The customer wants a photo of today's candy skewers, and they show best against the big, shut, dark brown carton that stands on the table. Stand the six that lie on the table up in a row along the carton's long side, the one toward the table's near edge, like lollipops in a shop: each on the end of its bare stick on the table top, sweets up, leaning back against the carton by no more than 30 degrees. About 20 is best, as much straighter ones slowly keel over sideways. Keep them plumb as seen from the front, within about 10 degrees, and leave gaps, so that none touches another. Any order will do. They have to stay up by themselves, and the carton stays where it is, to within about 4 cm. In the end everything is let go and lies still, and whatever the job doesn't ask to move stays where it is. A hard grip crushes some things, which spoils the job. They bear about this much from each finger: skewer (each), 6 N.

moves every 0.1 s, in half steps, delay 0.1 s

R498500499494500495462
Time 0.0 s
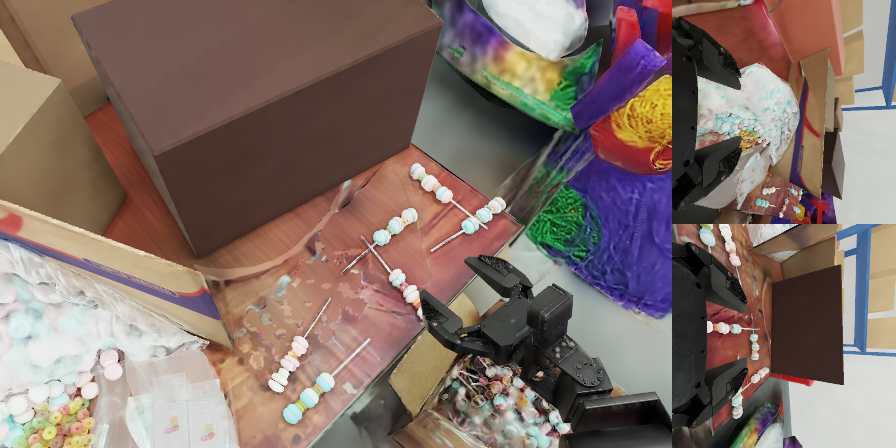C562 R550686331443531576580501560082e593661197 L380649235502557582600501497083e426659147

R498502499487500490462
R495494502481498483466e562484543
R493494501474498480478e568488568
R492494499474498475493
R491494500476500476500
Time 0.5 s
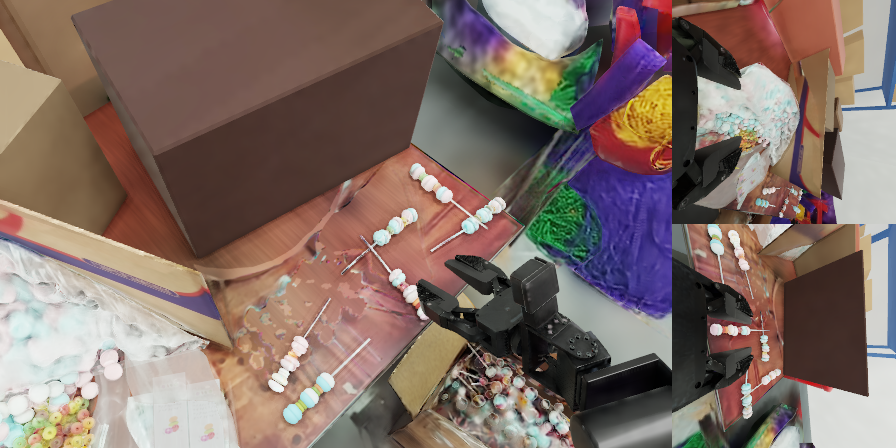C562 R549688330448552568581502559045e602660208 L380649235502557582600501497083e426659147

R490500502475498478500
R491510505475498478500
R489520506477498479500
R488526503479498484500
R506528507481502483500e547448587
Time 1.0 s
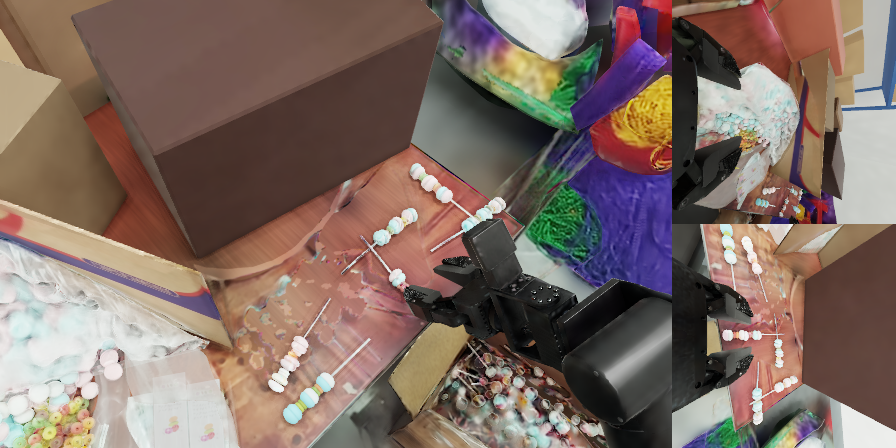C562 R545692329459575552580501560045e605663236 L380649235502557582600501497083e426659147

R508526506481502485500e537450578
R508524506484502486500
R506520507488502488500
R496518498486498492500e521458547
R501516503488500492500e532446541
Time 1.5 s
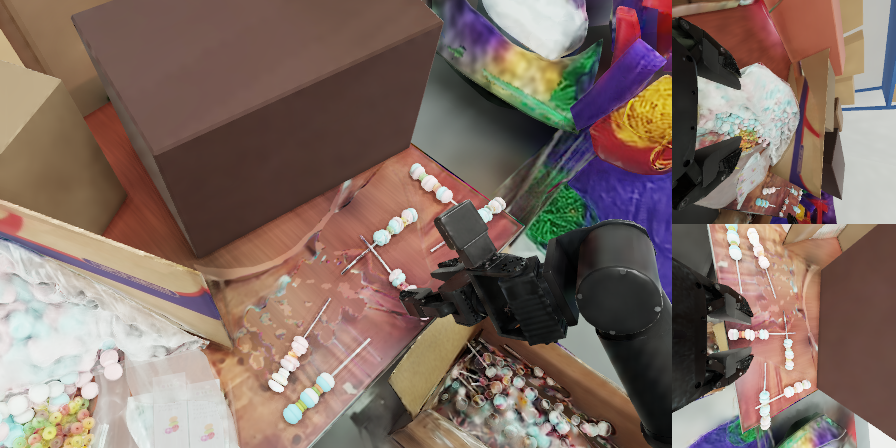C562 R545698329469586541580501560045e611654253 L380649235502557582600501497083e426659147

R504518500484500486500
R500518496478500481500
R503510503488500488500e511442553
R505508504e511470516
R503504499
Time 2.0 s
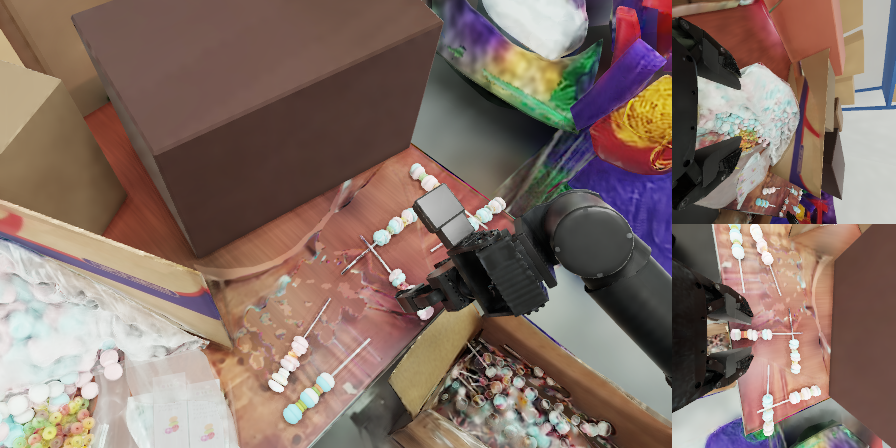C562 R545700329477592530580500560045e616640266 L380649235502557582600501497083e426659147

hold
hold
hold
R500506500
R497510501
R496522500e507480508
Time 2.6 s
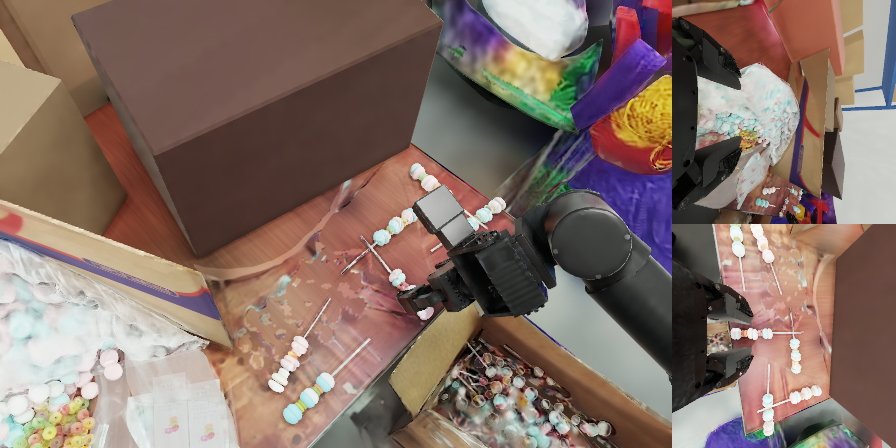C562 R546701329478593531580500560045e616639266 L380649235502557582600501497083e426659147

R495532502498498499500e509478509
R498536499
R493538501
R493534501
R494530499e503492503
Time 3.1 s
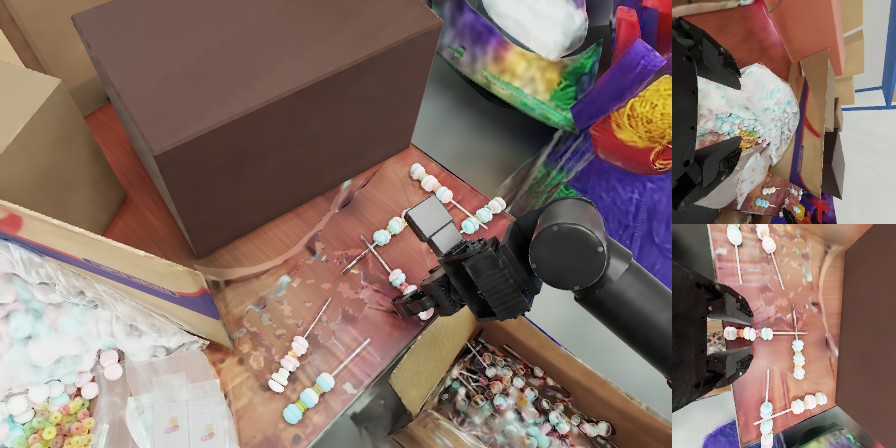C562 R545709330478593530579499561045e616638267 L380649235502557582600501497083e426659147

R496520498499500502488e508482506
R503514499498498499488
R500506500500500500484
R501502503500500500490
R499500502500500500494
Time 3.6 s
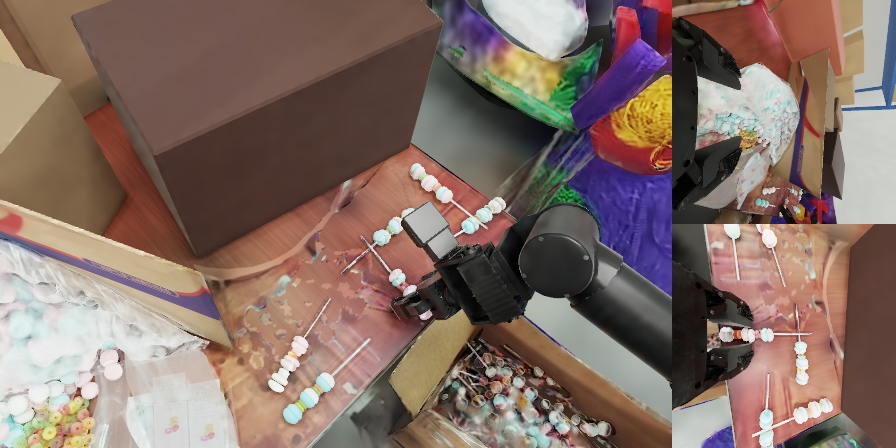C562 R544713330477593529579500561031e617637267 L380649235502557582600501497083e426659147

hold
hold
hold
R498482499
R498464499
R497434516507492499500
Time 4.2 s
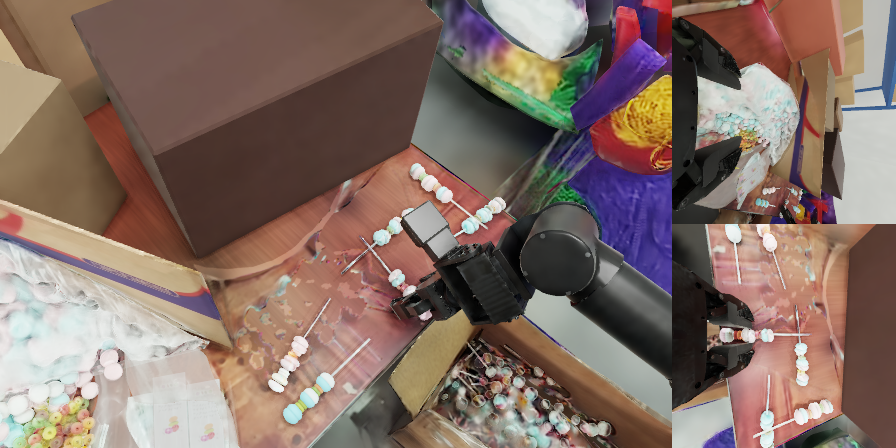C562 R544711329477593528579501561028e617636268 L380649235502557582600501497083e426659147

R491416525512484497500e510448526
R483406532517476497500e506442531
R482410531520468494500
R482410531521466492500
R480410530520468494500e498456523
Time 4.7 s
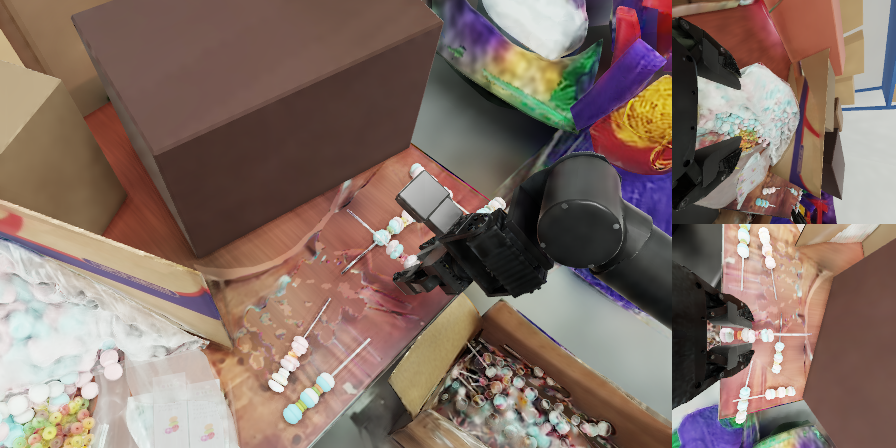C562 R541691335475590534565490575028e618626273 L380649235502557582600501497083e426659147

R482428525522470495500e511446509
R490450517524470491500
R491480500526440477500
R495494496531414461500e529426476
R496502485531404455500e529428469
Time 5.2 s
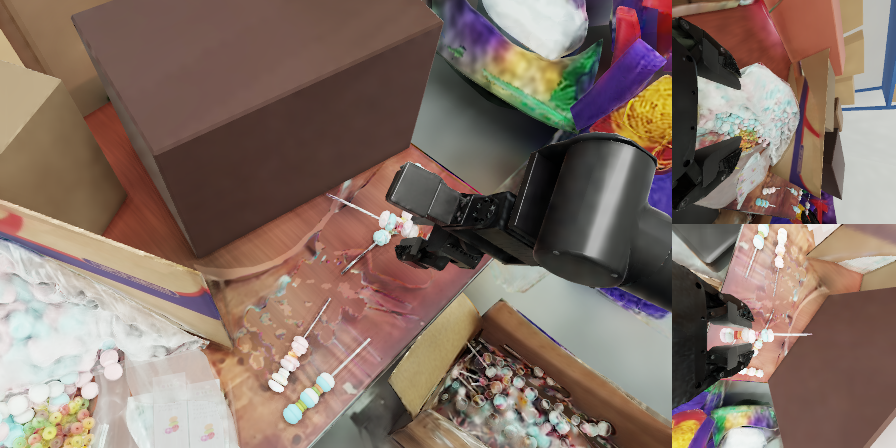C562 R538678342470585544536467588028e620615275 L380649235502557582600501497083e426659147

R498506475523418458500e524446471
R503510469526404448500e524446467
R502512472532394444500e523440464
R508516477536388439500e517438466
R514524478534390439500e510448478
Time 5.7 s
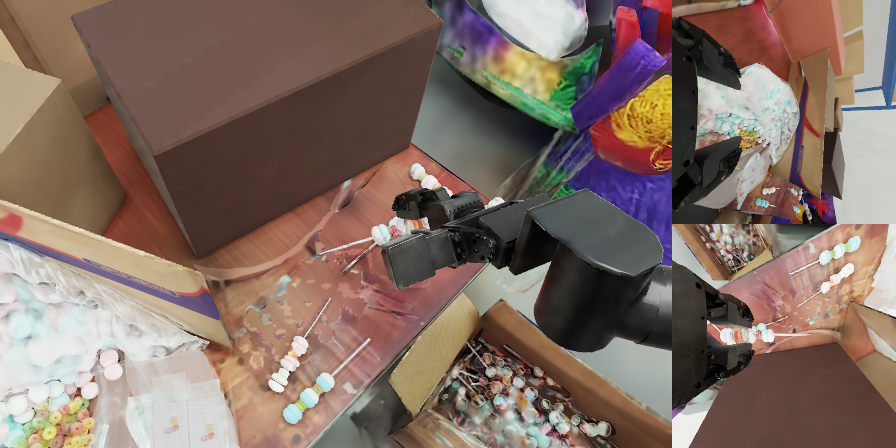C562 R536676341468583545458445572028e625603269 L380649235502557582600501497083e426659147

R516518488532396442500
R514508498533402447500
R512502503533408451500
R489498510530440472500
R468494517527468493500
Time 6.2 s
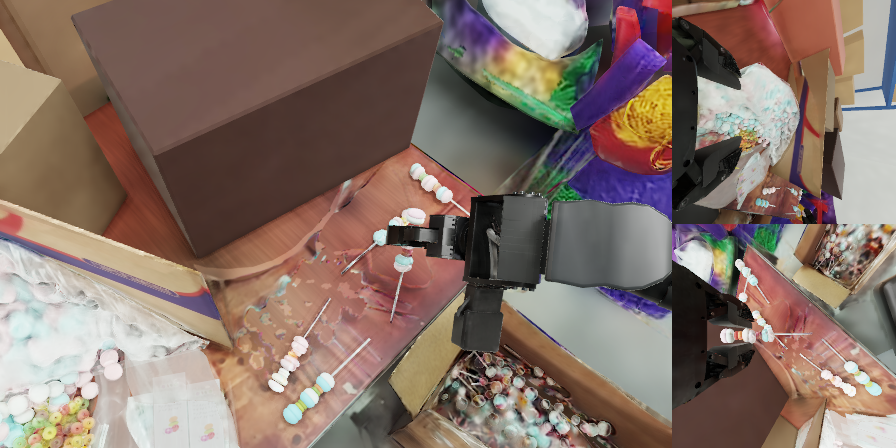C562 R538679339470585543405471490028e625599267 L380649235502557582600501497083e426659147

R446494517523476497500
R437496524519480497500
R436490530518484499500
R442488537521486498500
R437488538521486498500
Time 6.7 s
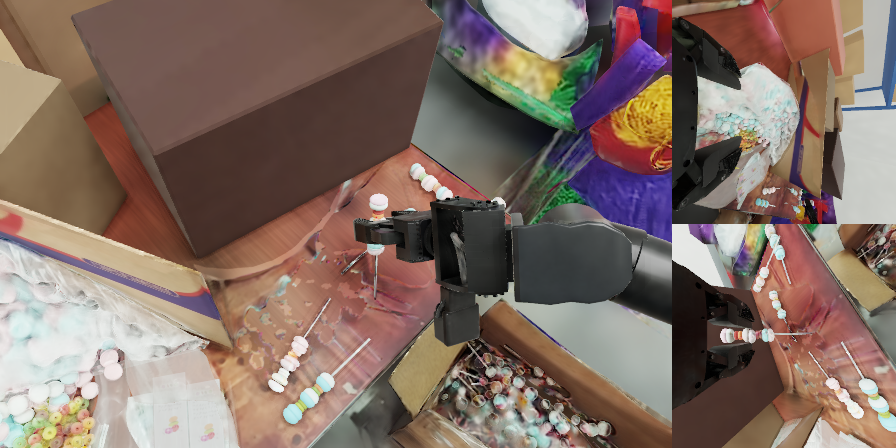C562 R524678345463576553408479466028e621614273 L380649235502557582600501497083e426659147

R437492538519486497500e453580532
R463496523512492499500e470550517
R467502529512494499500
R458510545518490495500
R449514541515488496500
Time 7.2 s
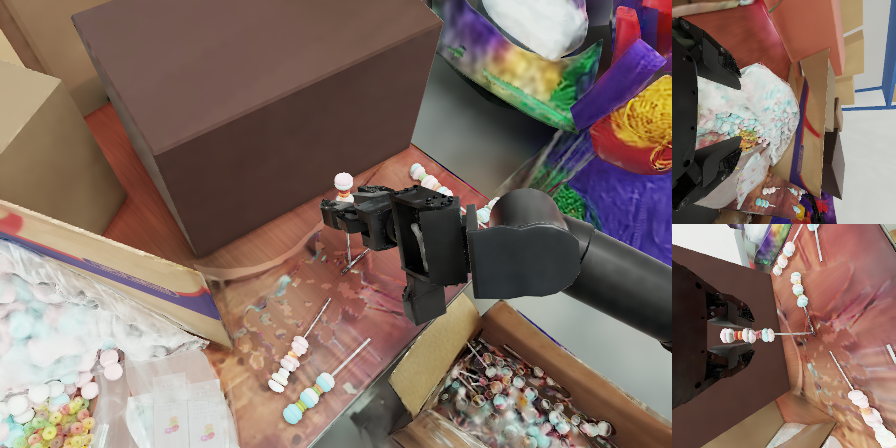C562 R512677354460569560412488454028e612629279 L380649235502557582600501497083e426659147

R462516540512490497500
R471516535512492497500
R478518530511494496500
R482514520505494498500
R488512517503496499500
